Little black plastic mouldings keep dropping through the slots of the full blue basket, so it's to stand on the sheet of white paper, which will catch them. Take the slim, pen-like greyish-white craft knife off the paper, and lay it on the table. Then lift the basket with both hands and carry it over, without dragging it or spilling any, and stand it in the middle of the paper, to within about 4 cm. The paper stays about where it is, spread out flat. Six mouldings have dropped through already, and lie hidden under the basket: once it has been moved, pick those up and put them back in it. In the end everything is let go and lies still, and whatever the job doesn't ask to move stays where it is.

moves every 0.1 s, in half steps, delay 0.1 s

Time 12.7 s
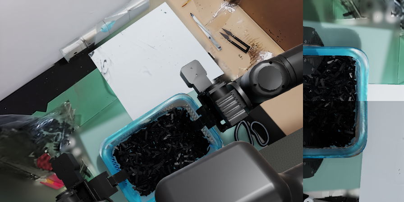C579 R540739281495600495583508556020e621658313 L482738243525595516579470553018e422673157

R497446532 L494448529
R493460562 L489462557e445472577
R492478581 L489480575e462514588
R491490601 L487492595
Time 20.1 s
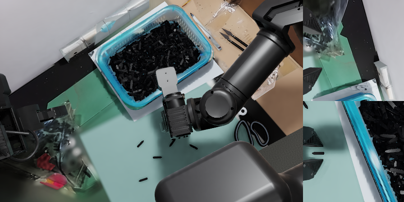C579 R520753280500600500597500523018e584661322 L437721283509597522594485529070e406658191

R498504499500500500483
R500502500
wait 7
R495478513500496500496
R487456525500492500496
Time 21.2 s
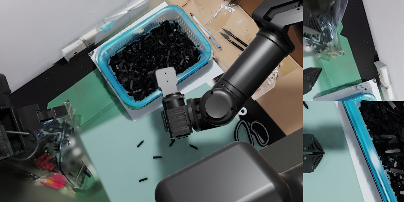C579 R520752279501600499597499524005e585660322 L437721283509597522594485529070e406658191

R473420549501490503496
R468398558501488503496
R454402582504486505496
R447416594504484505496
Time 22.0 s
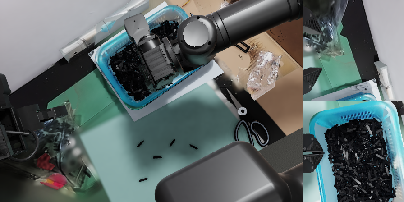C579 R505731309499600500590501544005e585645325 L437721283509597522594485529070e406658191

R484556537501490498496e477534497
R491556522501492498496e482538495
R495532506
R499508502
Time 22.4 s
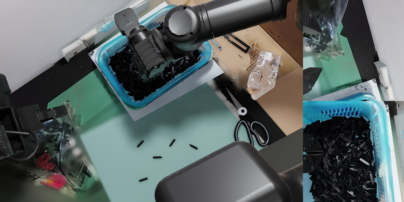C579 R502741314500600500587500549005e581649324 L437721283509597522594485529070e406658191

hold
hold
R499498502500500500522
R499498502500500500522
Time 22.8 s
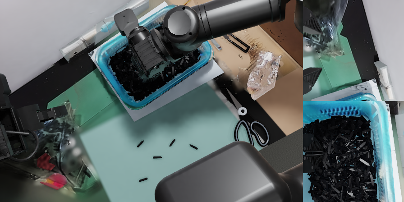C579 R502741314500600500587500549008e581649324 L437721283509597522594485529070e406658191

R504472493500494500518
R510448485500488500507
R525434464501480503500
R540434444502476501500
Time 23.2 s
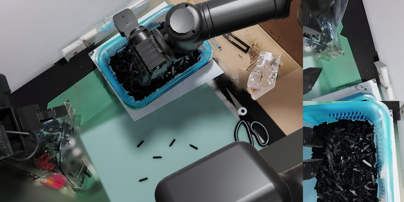C579 R505733310500600500583500556025e584646325 L437721283509597522594485529070e406658191

R557464419500474500500
R564494407499474502500
R573524402500474500500
R573538402500472500500
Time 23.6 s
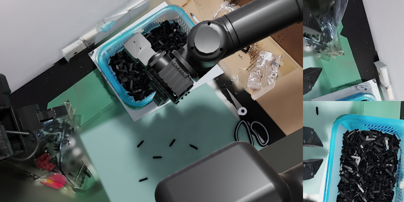C579 R517730293499600501571500571025e591645324 L437721283509597522594485529070e406658191

R571550401499472497500
R570556403497474496500
R570556403496474498500
R570554403496476498500
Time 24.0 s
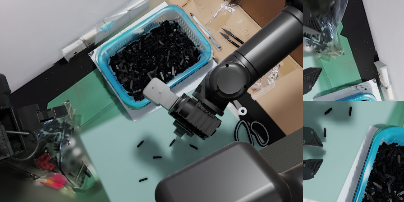C579 R528739277499600501558500582025e594651323 L437721283509597522594485529070e406658191

R557544424497482496500
R543532439497486496500e484522496
R521516468498492499500e487504500
R511506488
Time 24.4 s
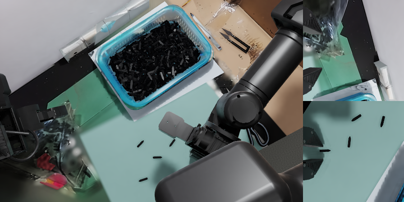C579 R537747264500600500548500588025e593658322 L437721283509597522594485529070e406658191

hold
hold
hold
R489510503
R478522509
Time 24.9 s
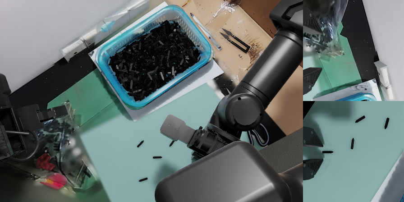C579 R537748263499600500547500588025e592658322 L437721283509597522594485529070e406658191

R483526507
R489524503e474498502
R498518499e479494502
R500512504
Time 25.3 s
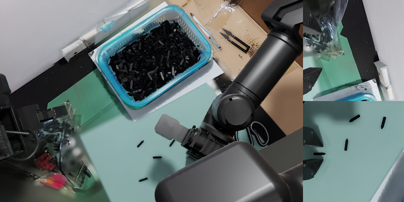C579 R535752264499600500547501588025e589658322 L437721283509597522594485529070e406658191

R501506503501500498475
R499504502501500498474
R500498500500500500483
Re490496502
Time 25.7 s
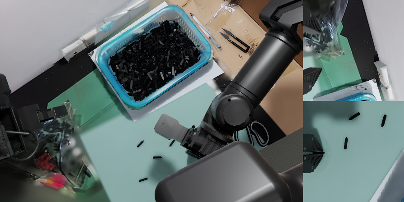C579 R535752264500600500547500588005e588658323 L437721283509597522594485529070e406658191

Re490496502
hold
hold
hold
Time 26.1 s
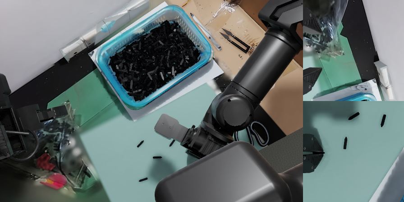C579 R535752264500600500547500588005e587655323 L437721283509597522594485529070e406658191

R485482517500498500496
R468466535500496500496
R439446566502494501496
R429432582502492501496
R419424593504492505496
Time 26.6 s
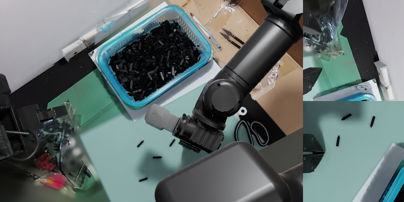C579 R527743273502600498542501591005e584647324 L437721283509597522594485529070e406658191

R419424593504494505496
R416434594503494504496
R414444598503494504496e462470496
R413470599504494502496e451494495
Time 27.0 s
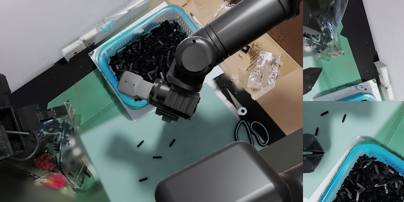C579 R512730292501600499537500593005e577636324 L437721283509597522594485529070e406658191

R412494597502494501496
R432528575500494500496
R450548558502494501496
R472558533
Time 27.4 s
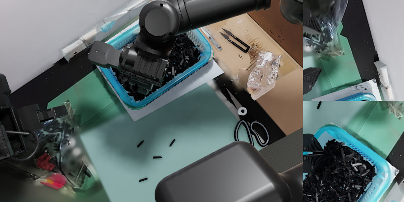C579 R498734307500600500531500595005e568638323 L437721283509597522594485529070e406658191

R482556518500498500496
R495534506
R500512500
hold
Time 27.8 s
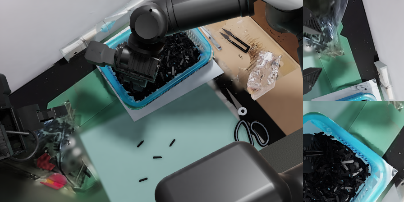C579 R496741310500600500530500595005e564642322 L437721283509597522594485529070e406658191

hold
R499498502500500500522
R499498502500500500522
R500470491500494500518
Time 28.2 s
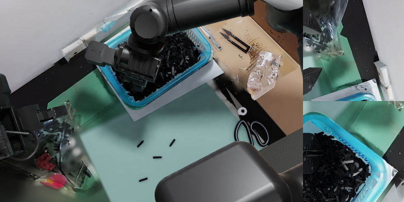C579 R496741310500600500530500595019e564641322 L437721283509597522594485529070e406658191

R504442479500490500507
R512432446500484500500
R521438419502482501500
R529474391499480502500e510498503
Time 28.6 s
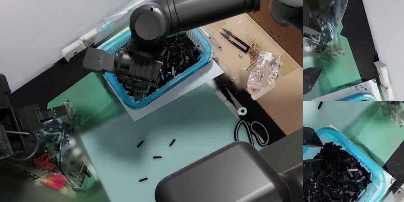C579 R498729299501600500521500598025e565638322 L437721283509597522594485529070e406658191

R534504380499480502500e502524501
R538538373498478499500
R536554377498478499500
R536566381496480498500
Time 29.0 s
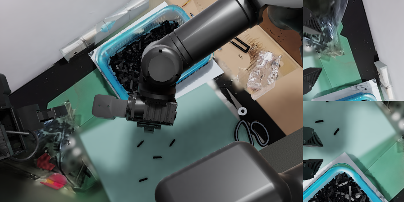C579 R504734276499600501507499600025e563643321 L437721283509597522594485529070e406658191

R536570386496480498500
R531558408499484497500e471576478
R525544430499488497500e479566480
R512522459496494498500
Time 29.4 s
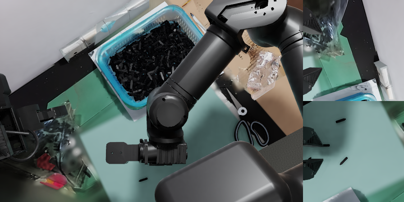C579 R509746258500600501496499600025e557653319 L437721283509597522594485529070e406658191

R508506484
hold
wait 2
R496514500
R490528502499498502500
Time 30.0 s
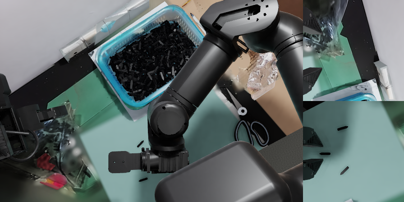C579 R509747256500600499495501600025e556657317 L437721283509597522594485529070e406658191

R492530503
R497526501
R500518500
R503512499e505524496
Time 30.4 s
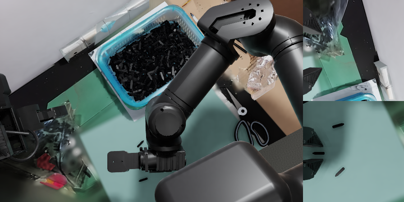C579 R508752256499600499494501600025e556660316 L437721283509597522594485529070e406658191

R500506500501500498475e506522496
R498504499500502500475
R501502498500502500483
R504504497
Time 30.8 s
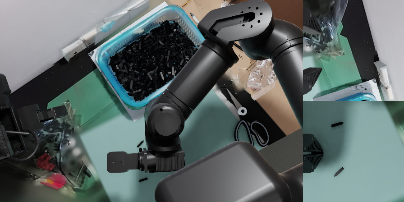C579 R508753257499600500494500600005e556662316 L437721283509597522594485529070e406658191

R503504499
R503504499
R504504500
R504504500
R503504499
R503504499
R500484522498504499496
R495464545498508499496
R481434580502514501496
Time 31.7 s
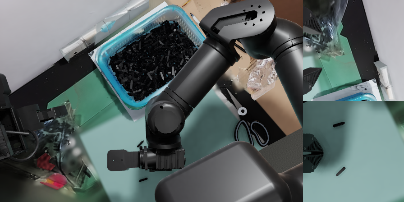C579 R508750260501600499497501600005e558658318 L437721283509597522594485529070e406658191

R475418597502516501496
R469414612504518502496
R470416615504520502496
R470438624503520504496e534460513
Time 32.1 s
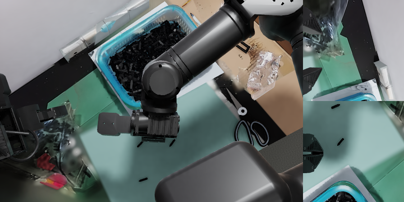C579 R504734279501600499508501600005e564647322 L437721283509597522594485529070e406658191

R470460633503520504496e528478507
R474492626500520500496
R474514617502518501496
R481536594502516501496
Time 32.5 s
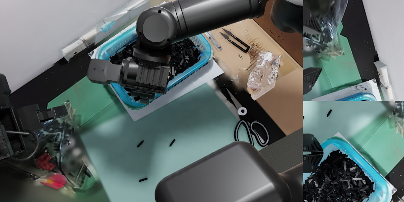C579 R499731304500600500520500598005e568644323 L437721283509597522594485529070e406658191

R486548571500514500496
R490550551498512499496
R491548540498510499496
R494528520
